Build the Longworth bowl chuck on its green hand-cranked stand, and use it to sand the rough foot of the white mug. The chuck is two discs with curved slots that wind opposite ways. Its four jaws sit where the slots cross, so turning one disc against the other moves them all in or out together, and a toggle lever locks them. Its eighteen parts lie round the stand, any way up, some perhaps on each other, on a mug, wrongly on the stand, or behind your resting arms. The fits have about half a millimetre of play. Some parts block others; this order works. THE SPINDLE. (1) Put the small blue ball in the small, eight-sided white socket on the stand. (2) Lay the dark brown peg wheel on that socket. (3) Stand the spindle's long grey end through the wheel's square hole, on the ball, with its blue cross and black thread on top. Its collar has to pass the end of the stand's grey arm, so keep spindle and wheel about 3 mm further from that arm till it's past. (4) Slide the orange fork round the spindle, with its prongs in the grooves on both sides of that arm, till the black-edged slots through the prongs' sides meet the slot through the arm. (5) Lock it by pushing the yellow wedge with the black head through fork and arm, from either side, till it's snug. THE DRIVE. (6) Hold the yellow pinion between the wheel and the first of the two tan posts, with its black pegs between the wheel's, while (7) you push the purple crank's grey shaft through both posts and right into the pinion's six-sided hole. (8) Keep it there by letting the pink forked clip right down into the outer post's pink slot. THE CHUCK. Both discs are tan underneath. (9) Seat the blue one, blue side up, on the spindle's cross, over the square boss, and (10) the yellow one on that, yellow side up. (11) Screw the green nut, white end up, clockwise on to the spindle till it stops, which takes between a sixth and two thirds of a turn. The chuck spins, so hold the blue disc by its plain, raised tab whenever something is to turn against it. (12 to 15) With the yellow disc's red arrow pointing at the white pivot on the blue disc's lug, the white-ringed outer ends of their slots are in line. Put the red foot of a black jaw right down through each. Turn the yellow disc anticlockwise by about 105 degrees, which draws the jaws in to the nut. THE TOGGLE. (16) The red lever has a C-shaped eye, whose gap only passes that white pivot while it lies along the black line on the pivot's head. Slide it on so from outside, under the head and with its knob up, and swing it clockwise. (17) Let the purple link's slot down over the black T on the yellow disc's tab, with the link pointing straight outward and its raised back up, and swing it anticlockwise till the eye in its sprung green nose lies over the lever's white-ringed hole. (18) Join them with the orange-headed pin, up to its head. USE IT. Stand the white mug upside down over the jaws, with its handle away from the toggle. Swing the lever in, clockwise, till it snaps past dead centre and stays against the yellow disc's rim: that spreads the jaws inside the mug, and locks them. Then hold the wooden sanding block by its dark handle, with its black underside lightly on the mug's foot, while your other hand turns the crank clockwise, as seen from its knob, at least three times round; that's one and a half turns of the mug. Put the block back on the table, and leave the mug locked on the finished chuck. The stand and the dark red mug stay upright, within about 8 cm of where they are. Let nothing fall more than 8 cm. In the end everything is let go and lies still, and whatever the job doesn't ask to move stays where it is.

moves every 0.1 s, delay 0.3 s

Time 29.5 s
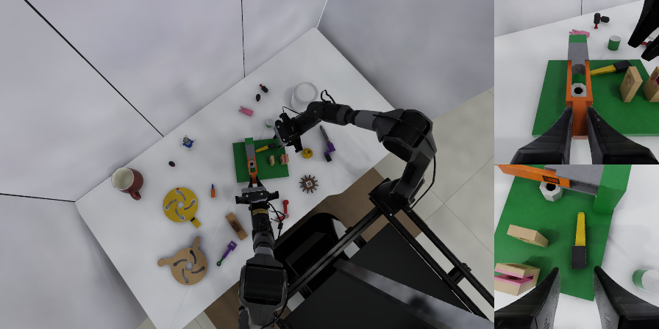C579 R529742324453586480462501592032 L509740289489550586599500513014

L502500488
L502500488
L502499488
L502496490
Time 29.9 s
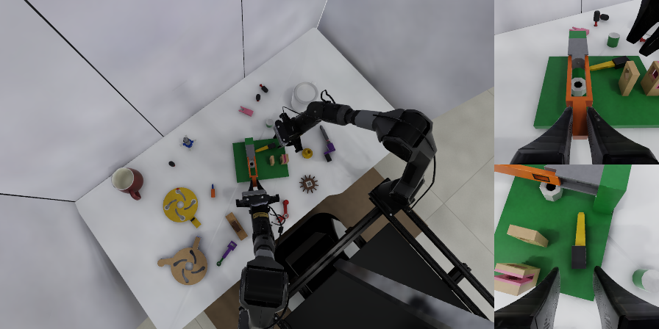C579 R529742324453586480462501592032 L509740286489551586599500513014

L502493491
L502492491503500500500
L501492493503500500500
L501493497503499500500
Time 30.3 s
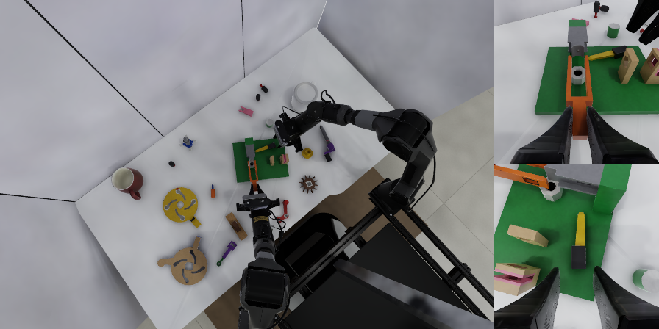C579 R529742324453586480462501592032 L509742283489553584599500513014

L501492499503500500500
L501493500503500500500
L500493499
L500493499
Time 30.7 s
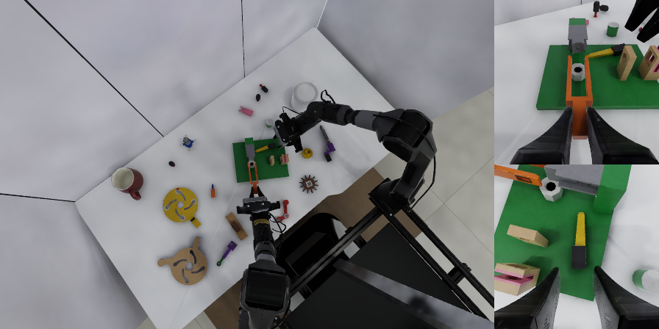C579 R529742324453586480462501592032 L510741281489552585599500513014

L500494499
L501496500
hold
hold
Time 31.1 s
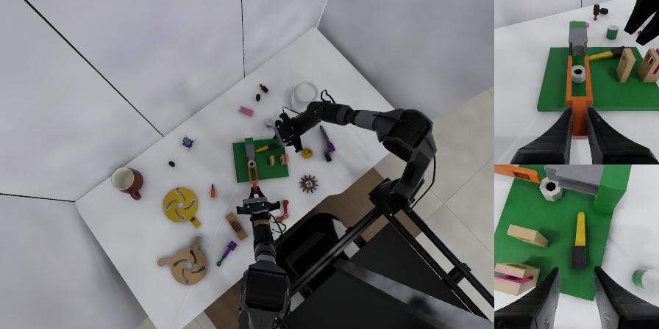C579 R529742324453586480462501592032 L509740281489551586599500513014

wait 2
L500497502501499500500
L499494505502499499500
L498483512505499499500
L496474518508499498500
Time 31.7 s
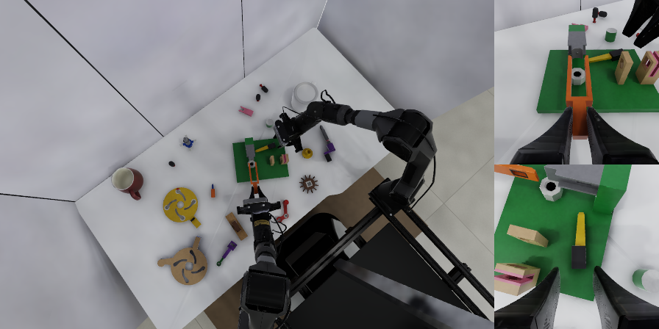C579 R529742324453586480462501592032 L510740281489550586599500513014

L491462527511497498500
L486456532512495497500
L479463532510494498500
L472472530507493499500
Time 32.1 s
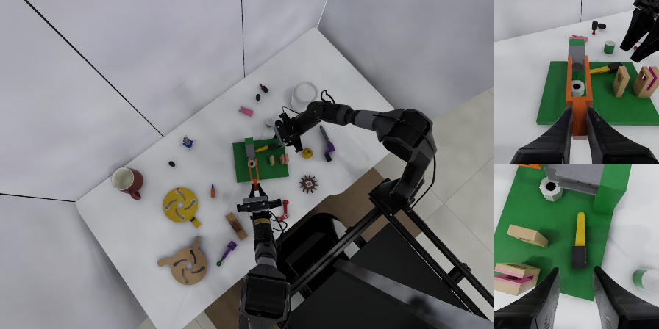C579 R529742324453586480462501592032 L509732286488543589599497514014

L469480526504493499500
L465494522501492500500
L462506519498491500500
L462515516496492500500
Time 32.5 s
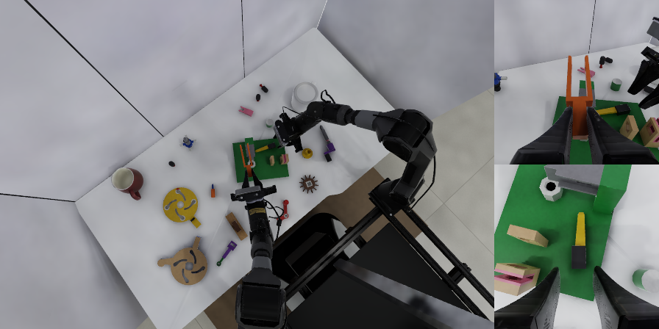C579 R529742324453586480462501592032 L502721295482533593597493521014

L468530509492493500500
L473539503490494500500
L476544499488495500500
L484533499491497500500
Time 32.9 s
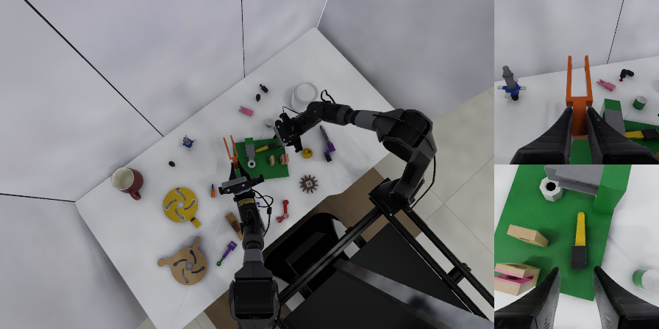C579 R529742324453586480462501592032 L490723300473534590595492531014

L488530496492498500500
L491528495493499500500
L493529494492499500500
L494527494493499500500
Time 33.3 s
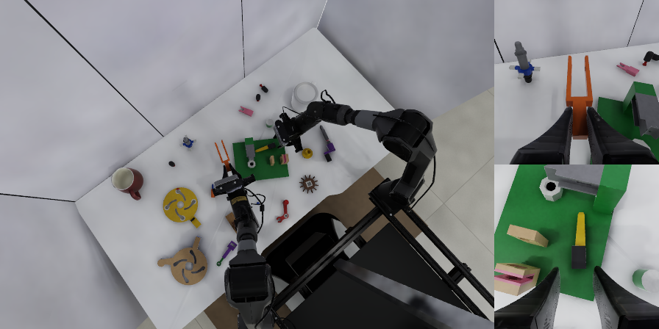C579 R529742324453586480462501592032 L484733299470542586593495536014

L495523494494499501500
L495521494494499501500
L495515496496500501500
L495514496496500501500
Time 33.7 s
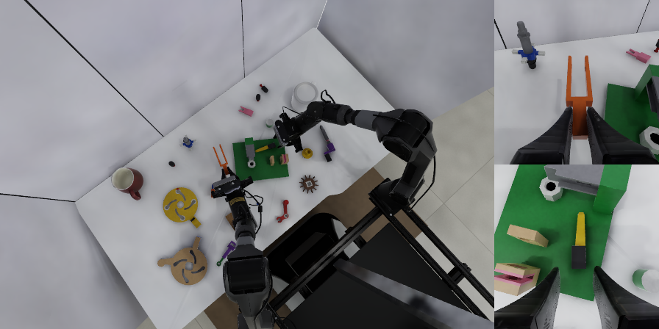C579 R529742324453586480462501592032 L483740298469547583593496537014

L496514496496500500500
L496515495496500500500
L497516494496500500500
L497516494496500501500
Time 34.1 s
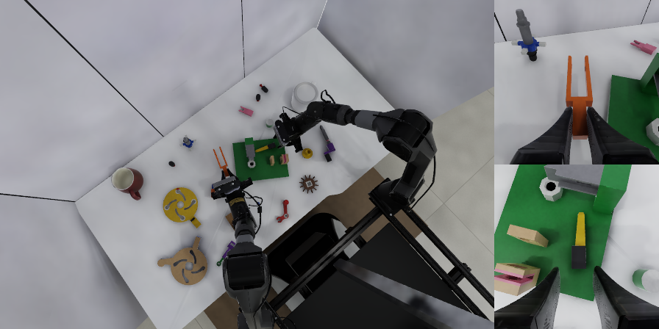C579 R529742324453586480462501592032 L483743297468549581593497538014

L498513496496500501500
L498509498
L497507498
L498507498
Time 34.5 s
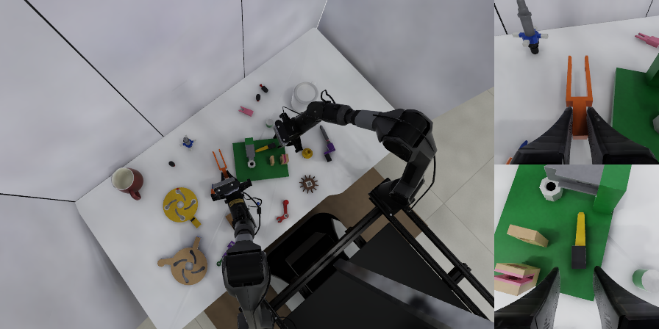C579 R529742324453586480462501592032 L482745295468551580592498538014

L497507498
L498507498
L498506499
L499504499
L499502500
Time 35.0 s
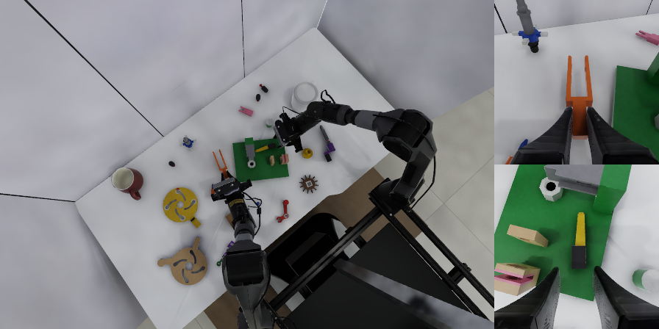C579 R529742324453586480462501592032 L482746295468551580593499537014

hold
hold
hold
hold
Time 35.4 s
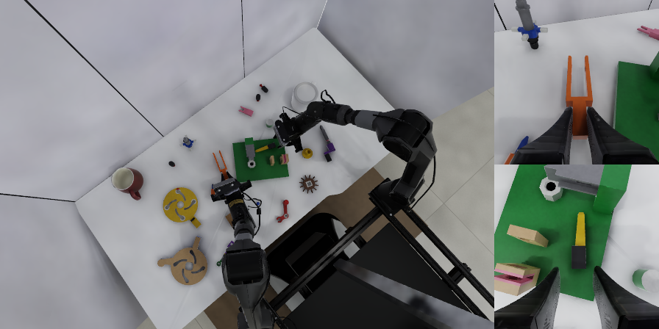C579 R529742324453586480462501592032 L482747295468553579593500537014

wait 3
L500503500
L500506500
L500508500
L499507501
L499505502
L499505503503500500500
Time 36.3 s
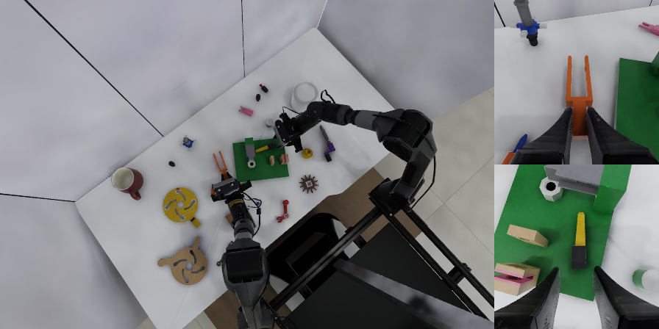C579 R529742324453586480462501592032 L482750294468554578593500538014

L500502503503500500500
L501502503503500500500
L501504502
L501504501
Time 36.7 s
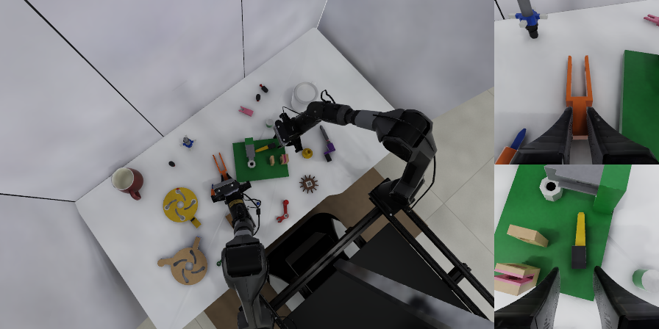C579 R529742324453586480462501592032 L481752295467553578592500538014

L501503500
L501502499
L502502499
L502502499
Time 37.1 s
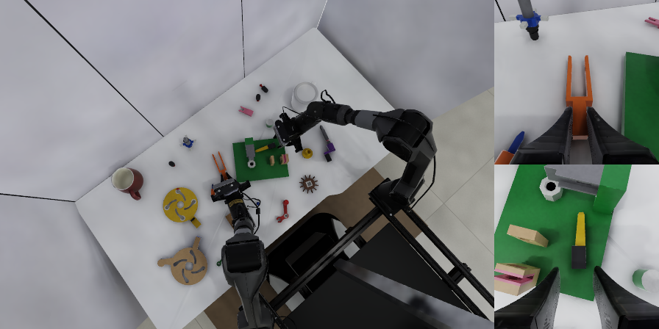C579 R529742324453586480462501592032 L481752295467552579592500539014

L502502499
L501502499
L501502499
L501502499
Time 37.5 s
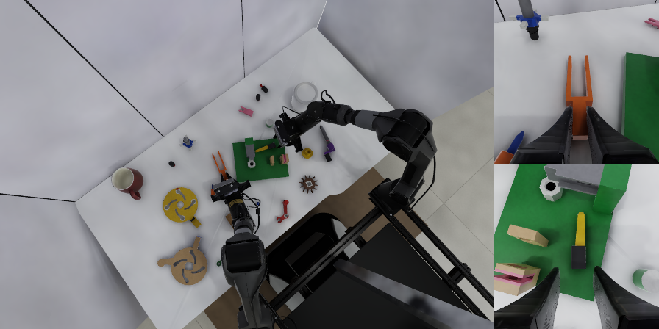C579 R529742324453586480462501592032 L481752295467552579592500539014

L501502499
L501501499
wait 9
L500501499500500500514
L500501499500500500508
hold
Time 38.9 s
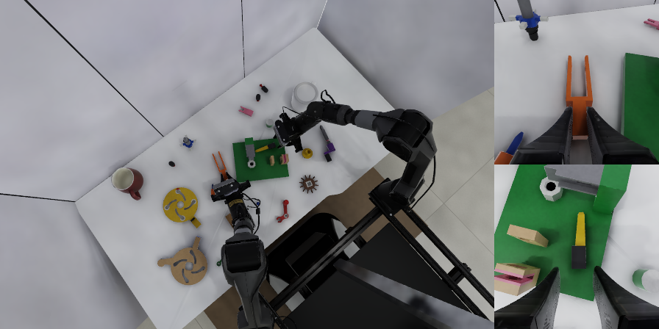C579 R529742324453586480462501592032 L481752295467551579592499539014

L500497502
L500496503
L500496503
L499496502
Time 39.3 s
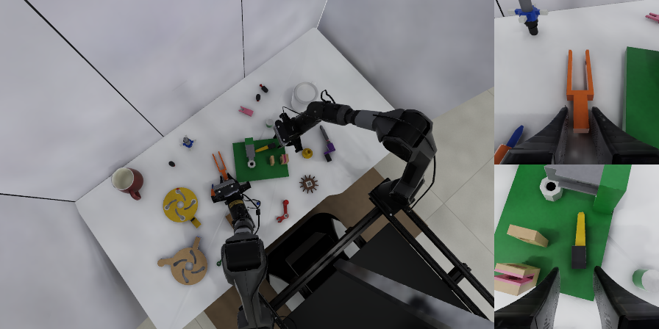C579 R529742324453586480462501592032 L481754294467553578592500539022

L499497502
L499497502
L499497502
L499497502
L499497502
L499497502
L499497502
L499498501
L499498501
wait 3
L501497497
L503495494
L507490485
L510488477
L513487477499501499500
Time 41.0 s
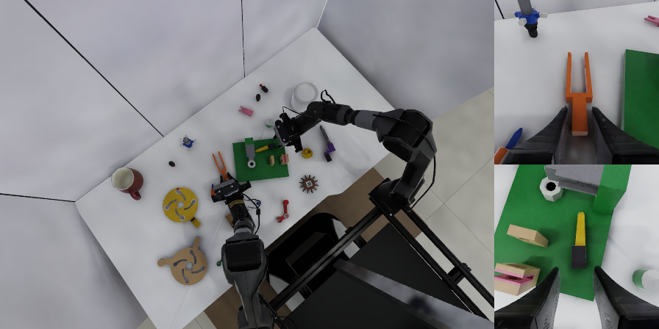C579 R529742324453586480462501592032 L481752295467551579592499539022

L513487481499501497500
L516487495498502495500
L519489505496504492500
L529494511490507488507
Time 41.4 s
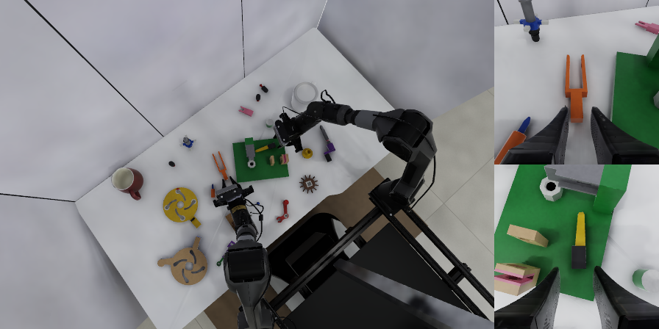C579 R529742324453586480462501592032 L485747289469551580593499537022

L538496515486510485507
L547500509479513484500
L551504500473515485500
L547505485467515488500
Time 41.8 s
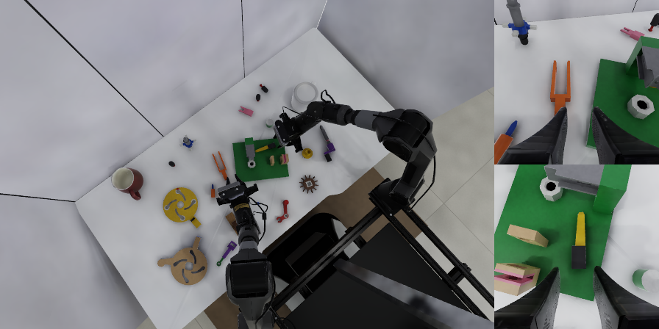C579 R529742324453586480462501592032 L492742293479558579594490533028

L542505473464514491500
L533503460461512495500
L525501451460510499500
L513504443459507503500
